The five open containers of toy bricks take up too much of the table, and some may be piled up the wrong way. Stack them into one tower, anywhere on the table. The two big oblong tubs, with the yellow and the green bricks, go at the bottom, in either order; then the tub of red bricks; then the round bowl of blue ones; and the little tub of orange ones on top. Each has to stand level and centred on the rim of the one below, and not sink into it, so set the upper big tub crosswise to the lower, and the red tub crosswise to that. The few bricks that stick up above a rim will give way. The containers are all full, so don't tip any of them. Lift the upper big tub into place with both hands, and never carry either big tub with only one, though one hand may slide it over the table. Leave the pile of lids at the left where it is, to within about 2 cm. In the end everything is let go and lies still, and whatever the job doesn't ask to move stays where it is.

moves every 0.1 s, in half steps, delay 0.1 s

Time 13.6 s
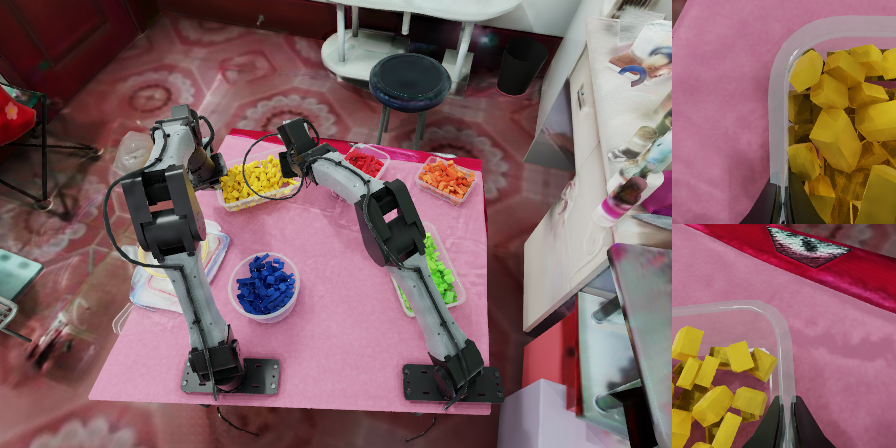C558 R468701429472571565595512529005 L421699409504598520593489534004

R488494492498492502495 L493488505
R488496492499492504495 L493488503
R488494492499492504495 L493488503
R488496492498492502495 L493490503
R488498492498492502495 L493492503
R490500492498492502495 L493492503
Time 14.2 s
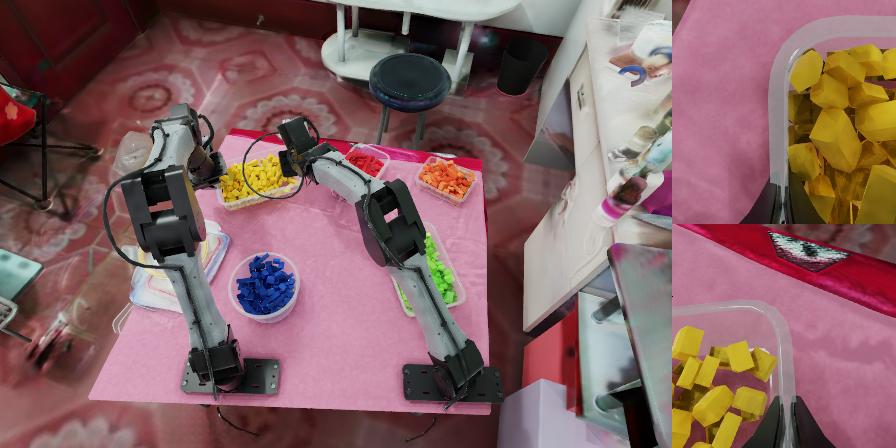C558 R468700429472571565595512529005 L421699409504598521593489534004

R491500494498492502495 L493492503
R491500494496492503495 L493492503
R488500492496492503495 L493492503
R488498492498492502495 L493492503
R488498492498492502495 L493492503
R488500492498492502495 L493492503
R491500494498492502495 L493492503
R491500494496492503495 L493492503
R507488484498494502495 L509482494
R522476475498496502495 L526472485
R544464465498498500495 L543460471500500502496
R553462457498500498495 L555460457
R556472455 L558470450494498499496
R571472444494500499495 L570468438492498500496
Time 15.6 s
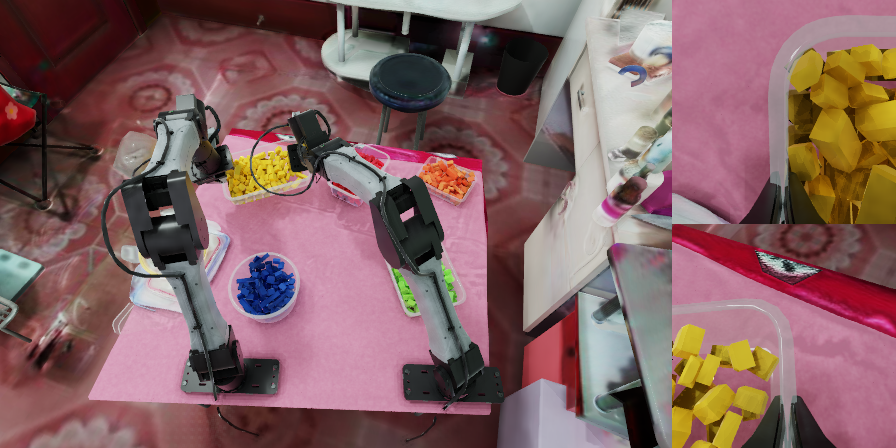C558 R478688425473568568595511528006 L430688407505597525594487531004

R585468435492502500495 L582462429490498500496
R581474434492500500495 L582468429492498500496
R574482441 L575480437494496499496
R566502442492500500495 L570496438490496500496
R544522455490498502495 L547514448488496502496
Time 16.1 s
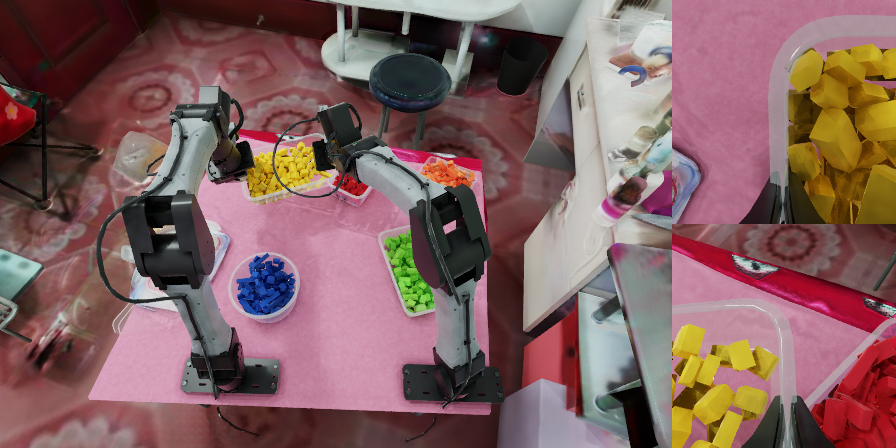C558 R496676413474568569596510526006 L448676396506596526595486528004

R545532457490498502495 L547524450488496502496
R552538453490500502495 L552528443488496502496
R565536445490500500495 L566530439490496502496
R549530458492498500495 L550526452492496502496
R547530458494500501495 L550528454492496502496
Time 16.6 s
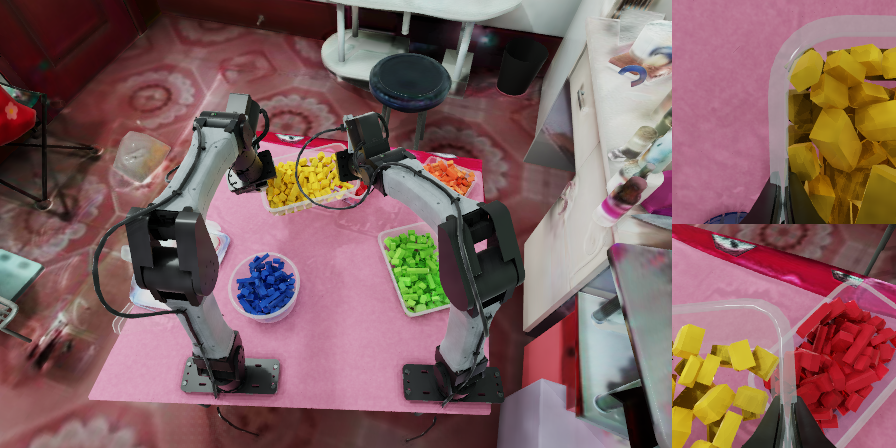C558 R508675405474568568596510526006 L460675388506597525595487528004

R555538455492500502495 L553532449493498503496
R565544445492500502495 L564536441490498502496
R547538458492500502495 L548532452492496502496
R545536459492498502495 L546532453492496502496
R553540455492500502495 L551534447491496504496
